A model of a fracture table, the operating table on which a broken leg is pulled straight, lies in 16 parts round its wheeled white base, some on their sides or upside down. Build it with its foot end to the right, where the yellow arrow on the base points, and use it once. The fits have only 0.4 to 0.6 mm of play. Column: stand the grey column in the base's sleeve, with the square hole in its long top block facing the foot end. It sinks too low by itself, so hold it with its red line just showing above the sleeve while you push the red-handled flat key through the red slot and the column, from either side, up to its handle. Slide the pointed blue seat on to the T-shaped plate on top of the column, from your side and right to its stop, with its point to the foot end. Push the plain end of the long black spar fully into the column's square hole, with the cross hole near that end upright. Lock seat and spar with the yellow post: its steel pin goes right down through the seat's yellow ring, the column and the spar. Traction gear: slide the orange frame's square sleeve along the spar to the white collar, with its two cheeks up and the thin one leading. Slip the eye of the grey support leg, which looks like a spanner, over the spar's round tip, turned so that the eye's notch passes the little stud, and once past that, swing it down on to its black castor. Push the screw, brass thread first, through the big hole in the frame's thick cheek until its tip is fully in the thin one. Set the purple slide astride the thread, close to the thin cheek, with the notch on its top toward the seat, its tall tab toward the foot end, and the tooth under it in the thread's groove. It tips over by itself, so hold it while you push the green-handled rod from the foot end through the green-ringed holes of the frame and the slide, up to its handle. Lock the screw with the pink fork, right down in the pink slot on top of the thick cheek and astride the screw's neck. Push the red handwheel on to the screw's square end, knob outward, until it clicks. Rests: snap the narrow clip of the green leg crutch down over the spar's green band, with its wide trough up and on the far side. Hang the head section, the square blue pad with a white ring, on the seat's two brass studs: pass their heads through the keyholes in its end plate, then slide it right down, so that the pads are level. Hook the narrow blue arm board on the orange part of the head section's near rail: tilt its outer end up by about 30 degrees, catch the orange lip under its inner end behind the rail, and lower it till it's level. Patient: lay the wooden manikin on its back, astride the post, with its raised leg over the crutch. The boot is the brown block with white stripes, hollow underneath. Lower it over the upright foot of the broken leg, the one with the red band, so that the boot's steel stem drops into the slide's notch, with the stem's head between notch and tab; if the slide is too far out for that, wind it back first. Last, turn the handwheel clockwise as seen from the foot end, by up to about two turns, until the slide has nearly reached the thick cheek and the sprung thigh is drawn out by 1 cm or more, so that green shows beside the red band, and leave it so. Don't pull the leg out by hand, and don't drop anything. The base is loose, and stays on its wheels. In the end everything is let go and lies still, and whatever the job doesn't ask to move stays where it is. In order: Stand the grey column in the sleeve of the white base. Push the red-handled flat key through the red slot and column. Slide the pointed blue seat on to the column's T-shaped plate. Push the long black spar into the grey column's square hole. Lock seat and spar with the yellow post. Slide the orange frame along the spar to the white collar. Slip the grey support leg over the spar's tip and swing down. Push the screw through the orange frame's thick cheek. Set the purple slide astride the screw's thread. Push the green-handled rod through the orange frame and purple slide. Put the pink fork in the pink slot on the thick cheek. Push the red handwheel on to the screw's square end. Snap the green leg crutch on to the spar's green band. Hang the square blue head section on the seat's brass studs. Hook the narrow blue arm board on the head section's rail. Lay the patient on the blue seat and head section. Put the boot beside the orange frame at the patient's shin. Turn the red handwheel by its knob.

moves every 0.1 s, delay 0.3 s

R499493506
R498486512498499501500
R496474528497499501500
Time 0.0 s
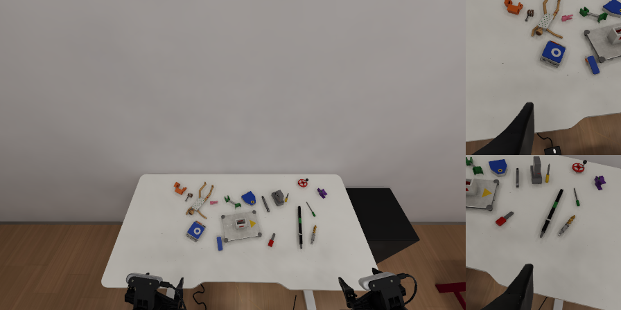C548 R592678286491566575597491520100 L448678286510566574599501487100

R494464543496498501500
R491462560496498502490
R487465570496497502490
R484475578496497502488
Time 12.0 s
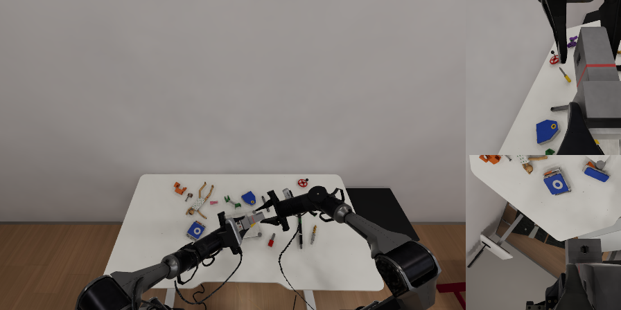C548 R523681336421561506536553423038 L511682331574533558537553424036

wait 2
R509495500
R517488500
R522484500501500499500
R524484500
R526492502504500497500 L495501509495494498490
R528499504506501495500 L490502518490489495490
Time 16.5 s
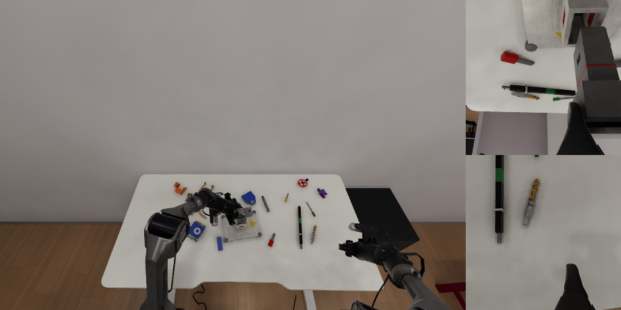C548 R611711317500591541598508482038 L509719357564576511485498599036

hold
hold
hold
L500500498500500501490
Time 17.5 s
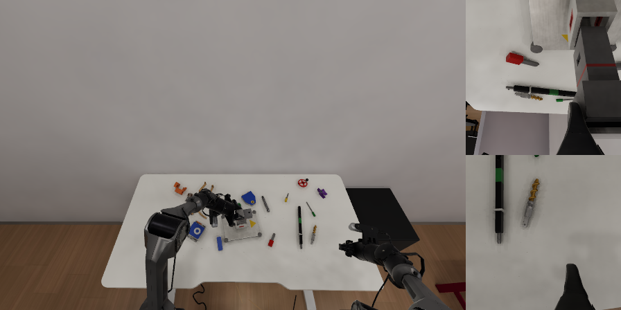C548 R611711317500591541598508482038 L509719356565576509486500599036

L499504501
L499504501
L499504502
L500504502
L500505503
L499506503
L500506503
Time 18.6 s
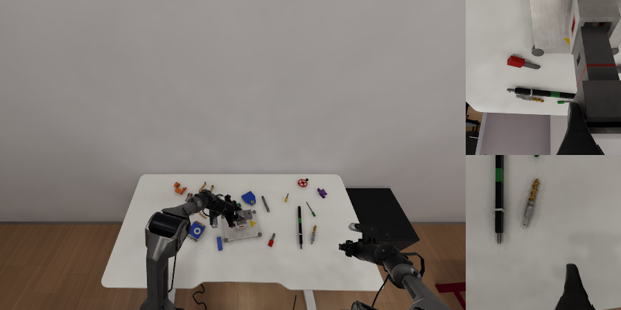C548 R611711317500591541598508482038 L509721356565576508487501599036

L498505502
L498505502
L499505502
L499504501
L499504501
L499504501
L499503501
L499503501
L499503501
L499503501
L499503501
L499503501
L499503501
L499503501
L499500501
L499498500500500500490
L500496500
L500494500
L500492500
L500490500
L500490499
L501490499
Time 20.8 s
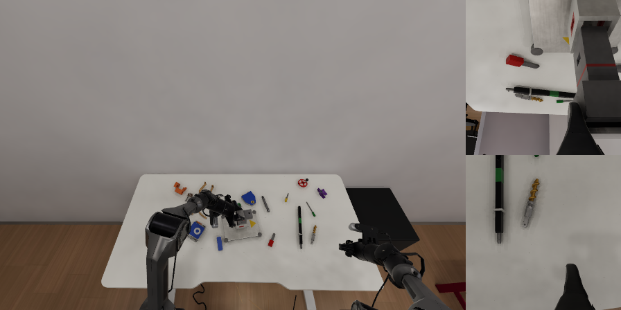C548 R611711317500591541598508482038 L509721356565576509486501599036

L500491500
L500491500
L500491500
L500491500
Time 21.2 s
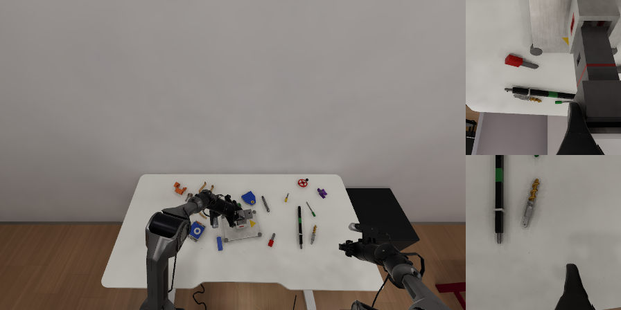C548 R611711317500591541598508482038 L509721356564576509485501599036

L500491500
L501492501
L502492501
L502493501
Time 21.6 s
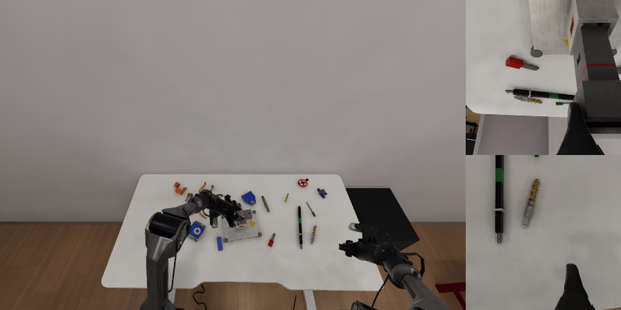C548 R611711317500591541598508482038 L509721356563577509486500599036

L501495500
L501497499
hold
hold
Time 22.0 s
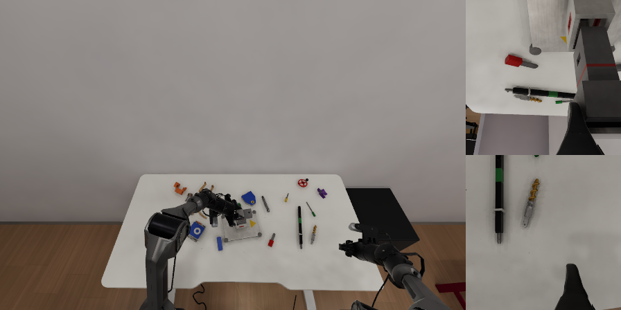C548 R611711317500591541598508482038 L509719356564577509486499599036

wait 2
L498502501
L497504502
L498505501
L499505501
L500506500
L500507500
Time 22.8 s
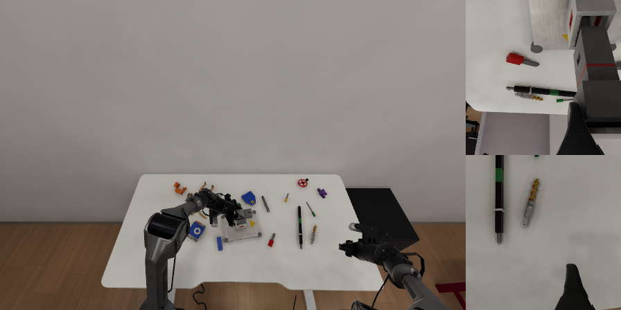C548 R611711317500591541598508482038 L509719356564576509486500599036

L500508499
L500509499
L501509498
L502508497
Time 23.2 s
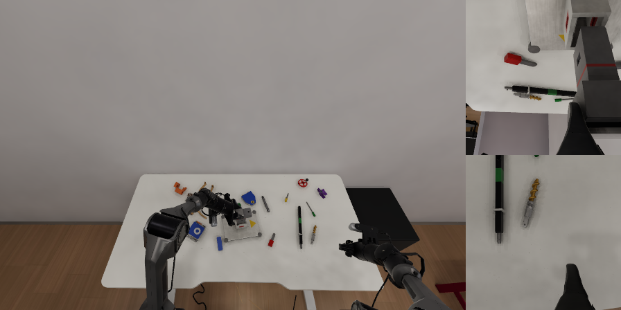C548 R611711317500591541598508482038 L508719357564576510486499599036

L502508498
L502509498
L502509499
L501509500
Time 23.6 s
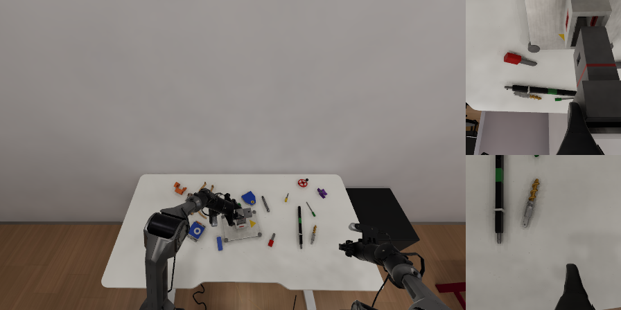C548 R611711317500591541598508482038 L508719357565576510486499599036

L500508500
L500507501
L499506501
L498506501
L498506500
L498506499
L498506498
L499507497
L500507497
L500507496
L501506497
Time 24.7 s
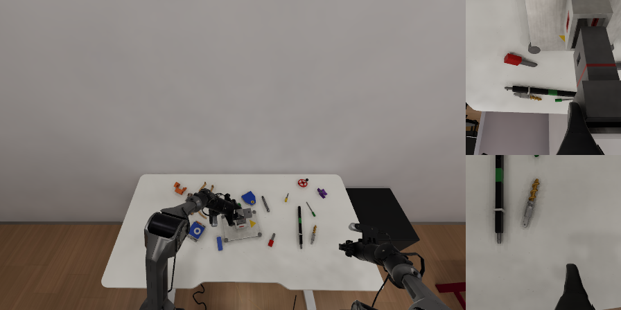C548 R611711317500591541598508482038 L508720357565576509486500599036

L501506497
L501506499
L501507499
L500508500
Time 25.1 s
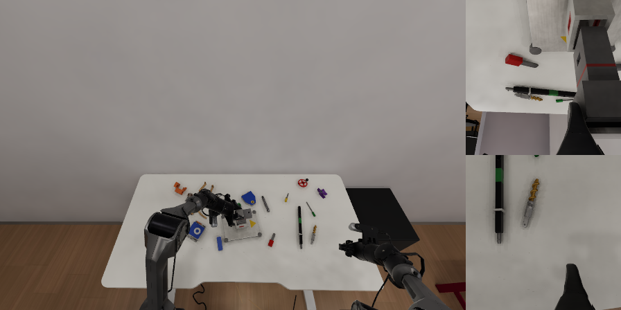C548 R611711317500591541598508482038 L508720356565576509486500599036

L499510501
L499510501
L499509501
L499507501
L499507501
L499507501
L499507501
L499506501
L499504501
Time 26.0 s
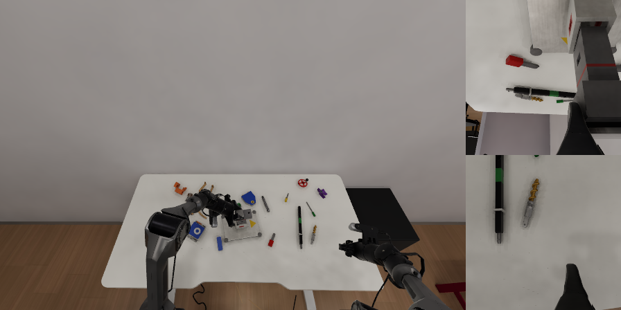C548 R611711317500591541598508482038 L509721356565576509487500599036

L500504500
L500503500
L500503500
L500503499
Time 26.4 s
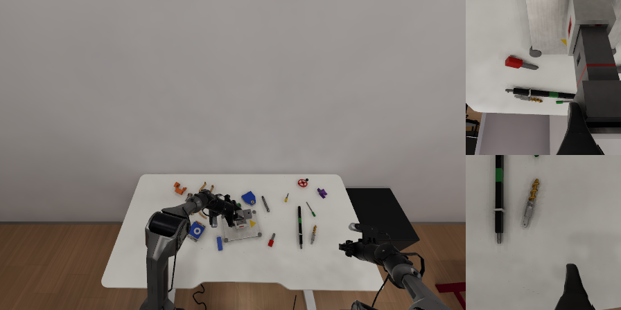C548 R611711317500591541598508482038 L508721356565576509486500599036

L500502500
L500502499
L500502499
L500502500
L500502500
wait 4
L500499500
L500496499
L500495499
L500493499
L500491500
L501490499
L500490499
L501489499
L501489499
L501489499
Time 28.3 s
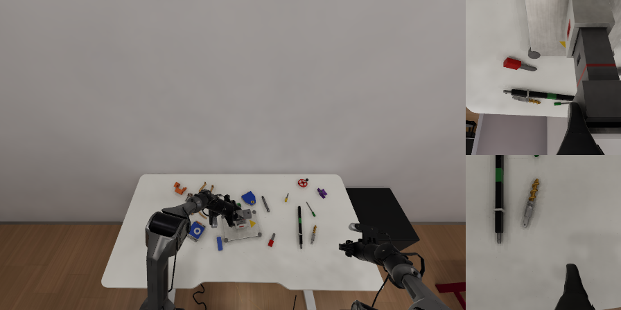C548 R611711317500591541598508482038 L508722357564576509485501599036

L501489499
L501489499
L501490499
L501491500
L501493500
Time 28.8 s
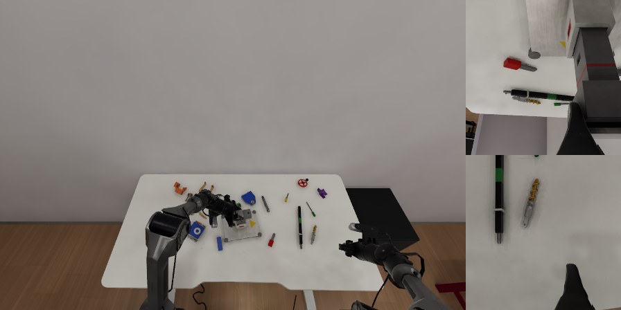C548 R611711317500591541598508482038 L508722356564577509485501599036

L501495500
L500498500
hold
hold
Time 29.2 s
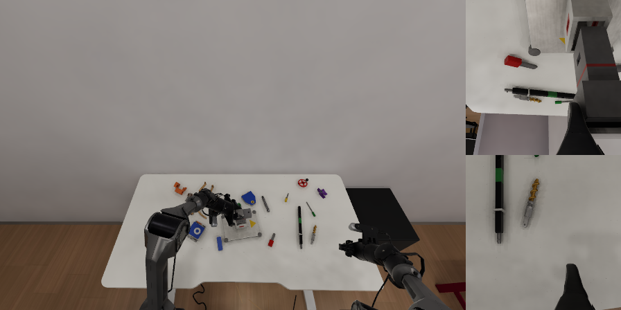C548 R611711317500591541598508482038 L508720356564576509486500599036

hold
L500502500
L500505500
L500507500
L500508500
L500508501
L500509501
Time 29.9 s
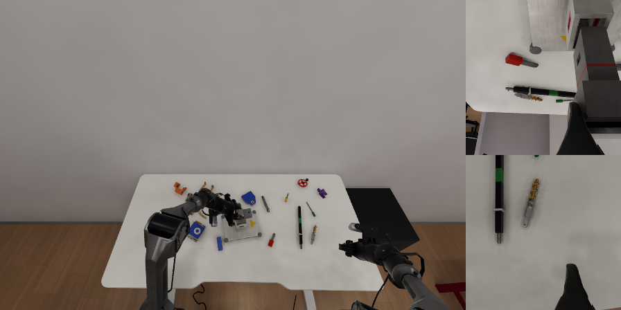C548 R611711317500591541598508482038 L508719356564576509487500599036

L499509501
L498508502
L497507502
L497507501
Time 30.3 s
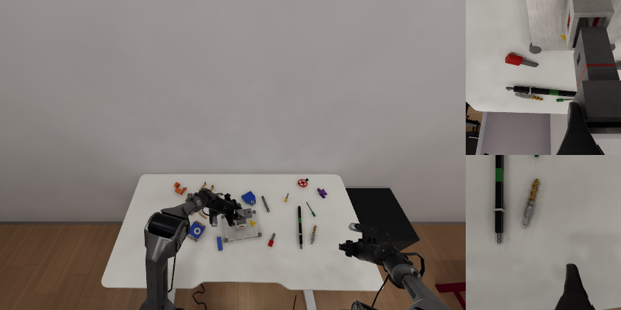C548 R611711317500591541598508482038 L509720356565576509487500599036

L498506500
L498507499
L499507498
L499507497
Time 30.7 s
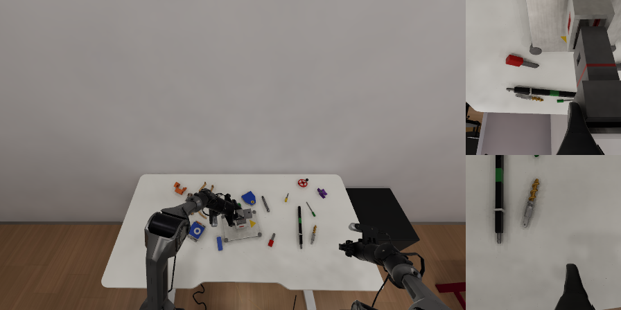C548 R611711317500591541598508482038 L509720356565576509487499599036

L500507497
L500507498
L501506499
L501506500
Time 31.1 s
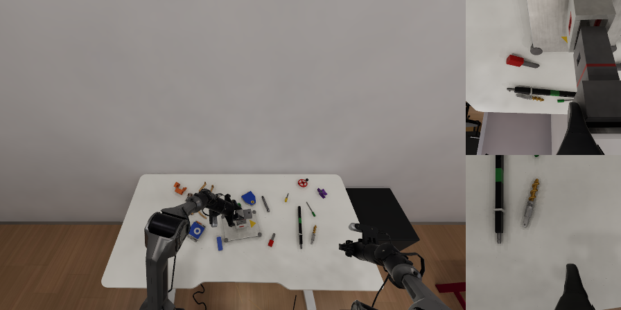C548 R611711317500591541598508482038 L509720356565576508488500599036

L501506501
L502506501
L501506502
L501506502
L500507503
L499508502
L499509501
L498510500
L498509500
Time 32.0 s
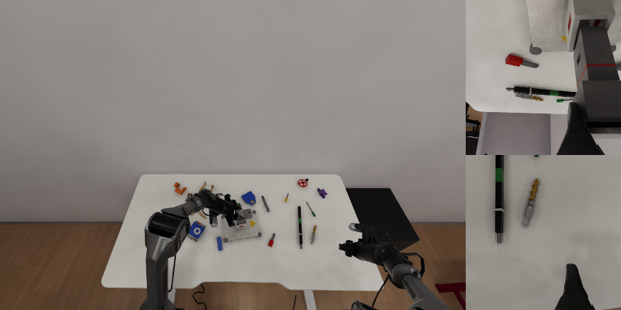C548 R611711317500591541598508482038 L509720356565576509487500599036

L498509500
L498509500
L498509500
L498509500
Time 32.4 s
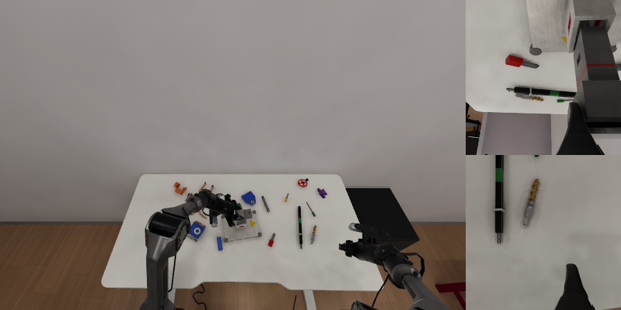C548 R611711317500591541598508482038 L509720356565576509488499599036

L498509500
L498508500
L498506499
L498505499
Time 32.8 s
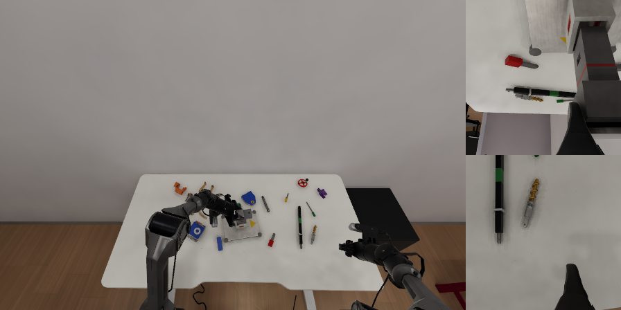C548 R611711317500591541598508482038 L509721356565576509487499599036

L499505499
L499505499
L499504499
L499504499
